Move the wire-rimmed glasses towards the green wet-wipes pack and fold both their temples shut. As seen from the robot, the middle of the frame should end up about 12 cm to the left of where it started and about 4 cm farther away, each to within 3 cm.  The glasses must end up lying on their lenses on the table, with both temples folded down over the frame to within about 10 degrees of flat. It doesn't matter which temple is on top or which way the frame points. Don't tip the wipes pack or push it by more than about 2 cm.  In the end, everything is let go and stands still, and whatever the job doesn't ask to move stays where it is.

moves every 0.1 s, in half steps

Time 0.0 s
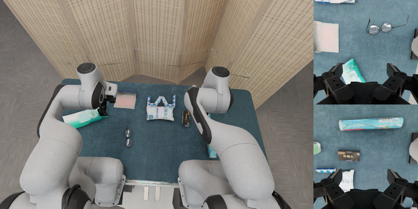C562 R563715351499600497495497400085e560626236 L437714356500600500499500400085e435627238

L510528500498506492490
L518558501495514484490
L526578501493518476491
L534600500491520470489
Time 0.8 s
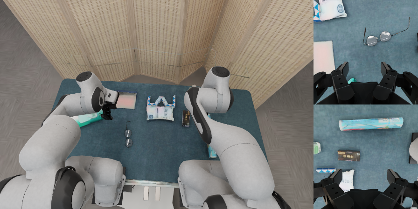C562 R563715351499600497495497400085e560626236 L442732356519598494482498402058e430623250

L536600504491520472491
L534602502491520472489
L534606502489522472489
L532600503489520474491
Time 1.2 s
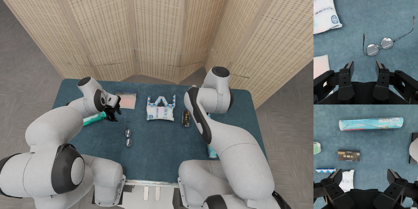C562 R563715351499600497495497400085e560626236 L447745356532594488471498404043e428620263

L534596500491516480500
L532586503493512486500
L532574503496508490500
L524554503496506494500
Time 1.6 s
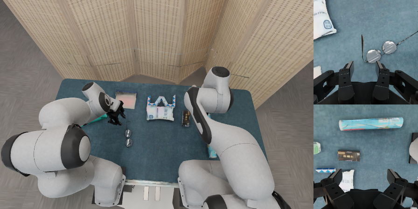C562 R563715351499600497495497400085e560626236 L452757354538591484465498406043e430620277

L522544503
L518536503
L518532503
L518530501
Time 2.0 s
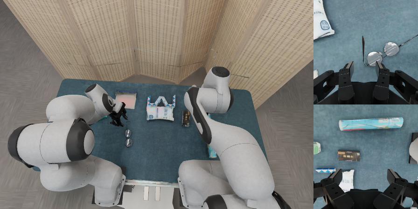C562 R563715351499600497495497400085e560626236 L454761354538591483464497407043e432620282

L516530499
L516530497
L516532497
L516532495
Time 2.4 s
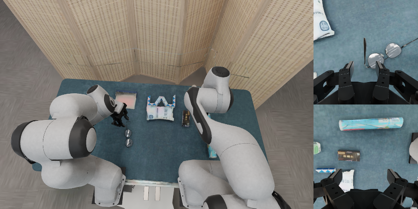C562 R563715351499600497495497400085e560626236 L456763354539590483465497407043e433620284

L514528495
L510522496
L508518496
L506516498
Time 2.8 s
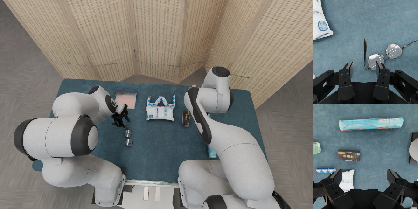C562 R563715351499600497495497400085e560626236 L456764354539591482464497407043e434620286

L506514498
L506514498
L506514498
L506514498
L506514498
L506514498
L504512498
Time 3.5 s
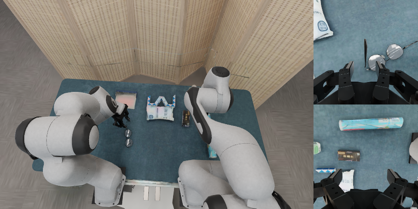C562 R563715351499600497495497400085e560626236 L457765354539590482464497407043e434620287

L502508498
hold
hold
hold
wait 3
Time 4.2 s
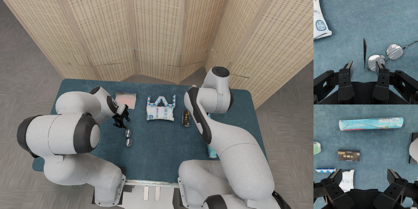C562 R563715351499600497495497400085e560626236 L457766353539590482464497407043e434621288

L500498502500500500460
L500498502500500500460
L500498502500500500460
L500498502500500500474
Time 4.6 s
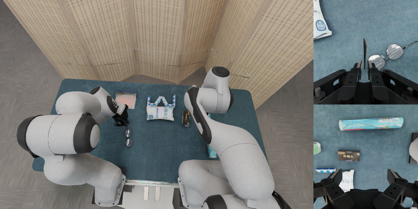C562 R563715351499600497495497400085e560626236 L457766353539590482464497407012e434621288

L500498502500500500488
hold
hold
hold
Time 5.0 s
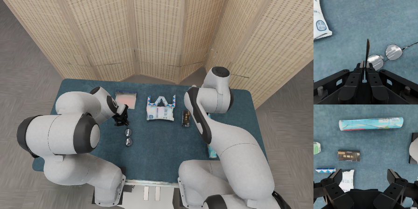C562 R563715351499600497495497400085e560626236 L457766353539590482464497407003e434621287

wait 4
L492480502
L482460505
L456454512
L433450515
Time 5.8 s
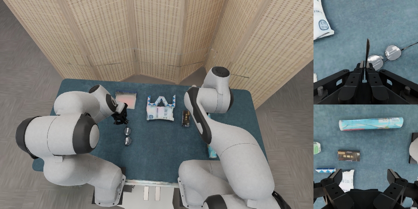C562 R563715351499600497495497400085e560626236 L455764356538591482463497407003e434620287

L411458518
L401470518
L416480512
L418488512
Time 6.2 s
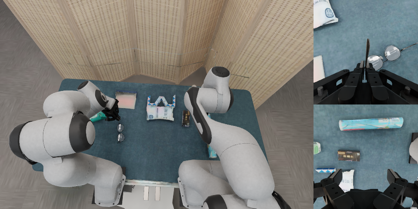C562 R563715351499600497495497400085e560626236 L442760360539591484466498406003e431620286

L422494511
L424500511496504500497
L442502505494504502497
L450512502494504502497
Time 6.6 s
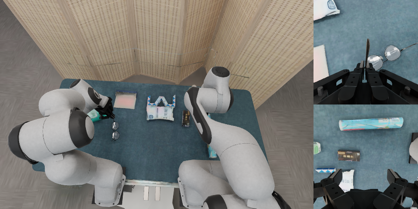C562 R563715351499600497495497400085e560626236 L434759363540591485466500406003e430621288

L458516500494504502497
L460518500494506500497
L462516498494504500497
L470518497494504500497
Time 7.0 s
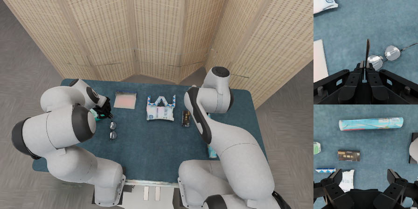C562 R563715351499600497495497400085e560626236 L430761364539591484465499406003e430622291

L476518495
L482518495
L484520495
L484520497
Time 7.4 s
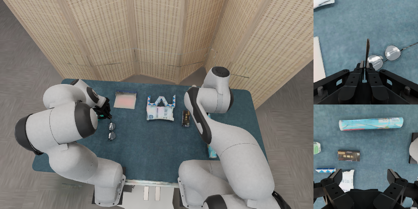C562 R563715351499600497495497400085e560626236 L428764363538591482464497407003e431622295

L486518499
L488512501
L490508500
L490504500
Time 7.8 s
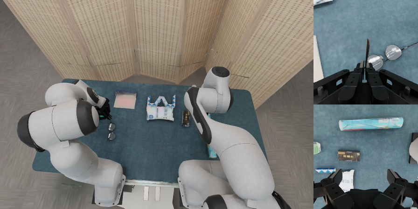C562 R563715351499600497495497400085e560626236 L428765363538591481463496407003e431623297

L492502500
L492502500
L492502500
L492502498
L492502498
L494502498
L494502498
L494502498
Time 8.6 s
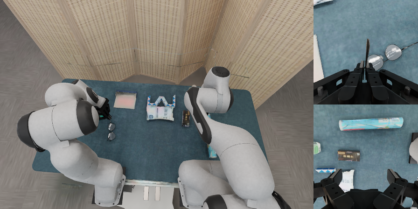C562 R563715351499600497495497400085e560626236 L427765363538591482464497407003e431623297

L494502498
L496502500
hold
hold
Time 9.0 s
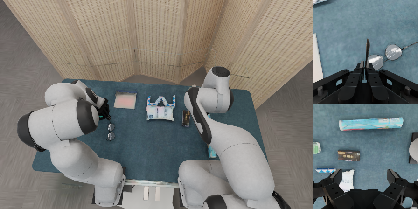C562 R563715351499600497495497400085e560626236 L426766363538591482464497407003e431623297

hold
hold
hold
L502498500500500500533
L502498498500500500533
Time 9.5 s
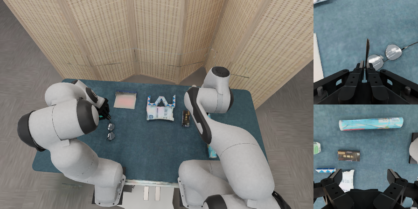C562 R563715351499600497495497400085e560626236 L426766363538591482464497407010e431623297

L502498498500500500532
L502498498500500500520
L502498498500500500509
hold
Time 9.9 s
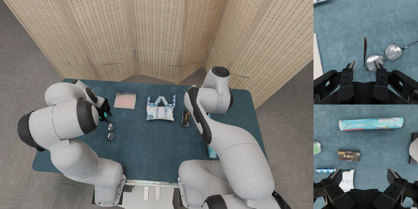C562 R563715351499600497495497400085e560626236 L426766363538591482464497407036e431623297

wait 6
L490484500
L476468503
L480466491
L483468475
L492474454496500510500
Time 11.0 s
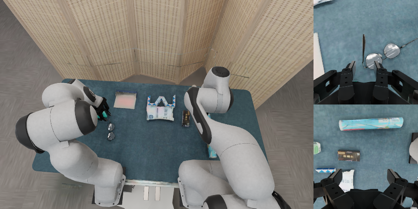C562 R563715351499600497495497400085e560626236 L424764363539590482464497407036e430623295

L499482438493498520500
L505490430491496528500
L509496430493494532500
L511504433496494534500
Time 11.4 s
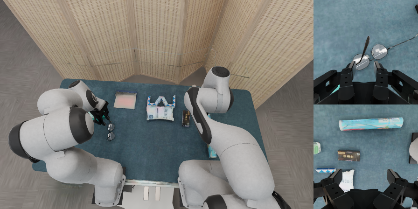C562 R563715351499600497495497400085e560626236 L424763354528593476466486407036e430621289

L509512438496496536500
L505520444496496536500
L504526448496496536500
L500534456496496536500
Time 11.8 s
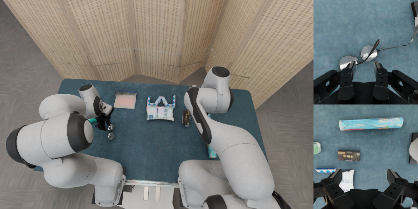C562 R563715351499600497495497400085e560626236 L426767346512595471470476408036e430620284

L498538460496496536500
L495542468494496536500
L493548476494496536500
L489550486495496526500
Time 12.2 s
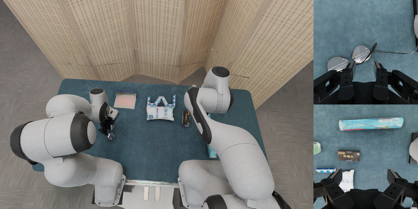C562 R563715351499600497495497400085e560626236 L426771341497595468476468408036e432620286

L490552492497498516500
L488544497498500510500
L488536499500500508500
L490524502502500508500
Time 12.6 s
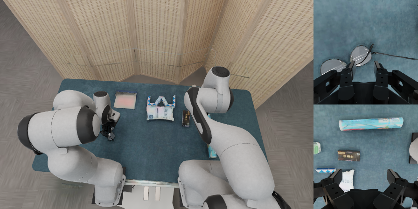C562 R563715351499600497495497400085e560626236 L426777340495594466478466409036e433622292

L490514506502500506500
L490468504494492506500
L490426502486484507500
L490390490478474507483
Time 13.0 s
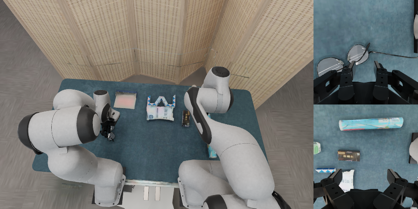C562 R563715351499600497495497400085e560626236 L425773338494591460482460410035e433621291

L493364486476468505483
L500368460478464505466
L505382436478462503480
L512420415482468503483
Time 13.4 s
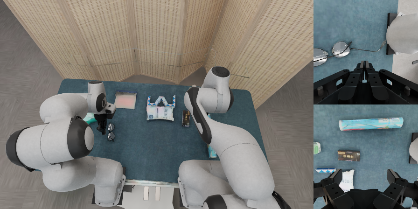C562 R563715351499600497495497400085e560626236 L424755333500584446496446416002e431620280

L516448405484472503500
L516472411490478502500
L520494413492482502500
L522506421494484502500
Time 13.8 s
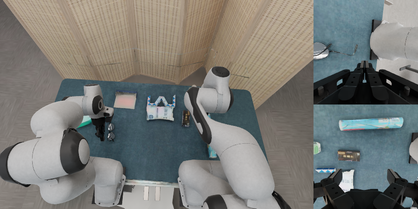C562 R563715351499600497495497400085e560626236 L426751321505580440504440420001e430620270

L523510431496486504499
L521510443498488504499
L520512459500490504499
L519514473502492504499
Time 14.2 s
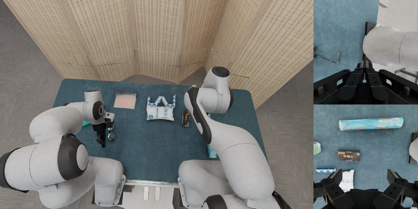C562 R563715351499600497495497400085e560626236 L428753313507578437507437423001e430620267

L517518483504494504499
L515520487506496504499
L516520489506496504499
L516520489506496504499
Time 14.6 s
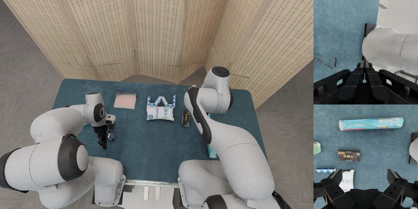C562 R563715351499600497495497400085e560626236 L430755311508577437507437423001e430620267

L516520491506496504499
L516518493504496504499
L514514495504498504499
L510510498504498506499
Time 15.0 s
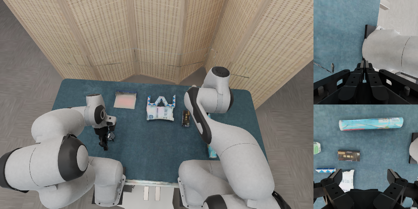C562 R563715351499600497495497400085e560626236 L431757310508578438507437423001e430620267

L508508500504498506499
L508508500504498506499
L508506500504498504499
L508506500504498504499
L508506500504498504499
L508506500504498504499
L508506500504498504499
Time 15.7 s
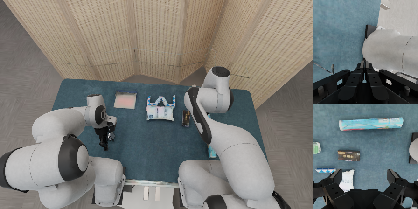C562 R563715351499600497495497400085e560626236 L431757310508578438508438422001e430620267

L506506500
L506502500
hold
hold
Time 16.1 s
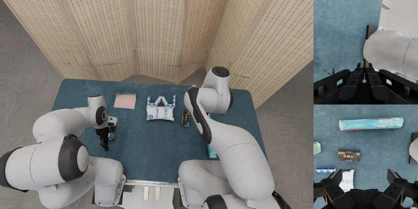C562 R563715351499600497495497400085e560626236 L432758310507579439509438422001e430620267

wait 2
L501500528506498502499
L500504554512498501499
L495502576516500501499
L490498591516500503499
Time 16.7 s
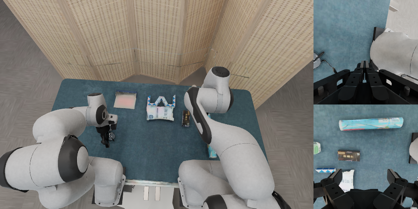C562 R563715351499600497495497400085e560626236 L432758316507583445510445417001e430620267

L486498595516500503499
L484500597514500503499
L482510589516500503499
L480520581518500505499
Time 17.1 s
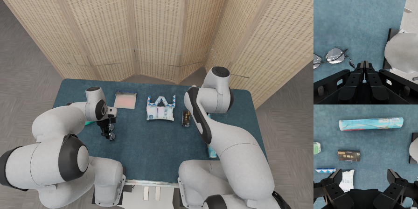C562 R563715351499600497495497400085e560626236 L431757329506590456511456411001e430620268

L479534571522500505499
L479542563524500505499
L476552555522500507499
L474558545520500505499
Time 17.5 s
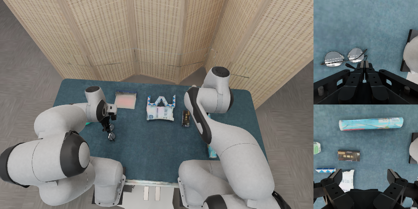C562 R563715351499600497495497400085e560626236 L430760339505595470512469406001e430620270

L474566535510500506499
L471568527
L473558519
L475556515494502502499
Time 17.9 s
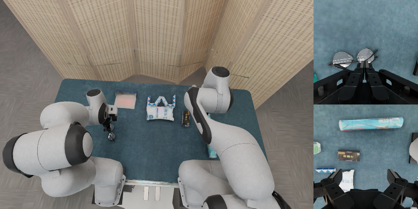C562 R563715351499600497495497400085e560626236 L429767343504597477514477404001e431620277

L479552515494502502499
L479546517494504500499
L481542517494504500499
L483536515494504500499
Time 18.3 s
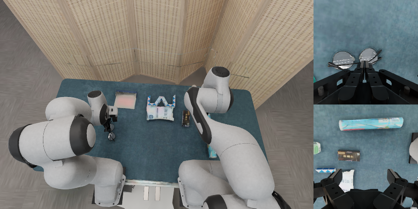C562 R563715351499600497495497400085e560626236 L428771344503597477515477404001e432620284

L483536515494506500499
L485536513494506498499
L484536511494506498499
L484536511494506498499
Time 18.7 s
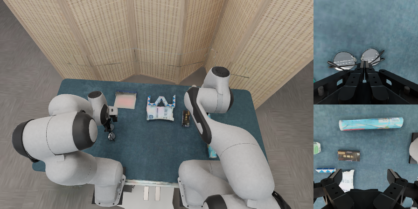C562 R563715351499600497495497400085e560626236 L428774345504597477515476404001e432621287

L484532511494506500499
L486526511496506500499
L486522511496506500499
L486520509496506500499
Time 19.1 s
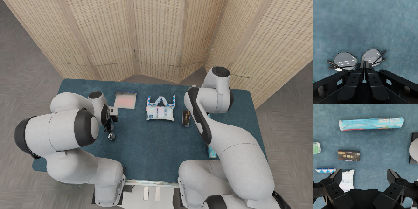C562 R563715351499600497495497400085e560626236 L428775345503597477515477404001e433621290

L486518509494504500499
L486518507494504500499
L486518507494504500499
L486518507494504500499
L486518507494504500499
L486518507494504500499
L488518505494504500499
L490516502496504498499
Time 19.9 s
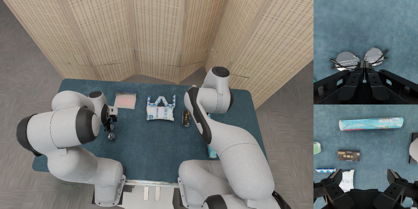C562 R563715351499600497495497400085e560626236 L427777346503597476514476404001e433622292

L494512500
L496506498
hold
hold
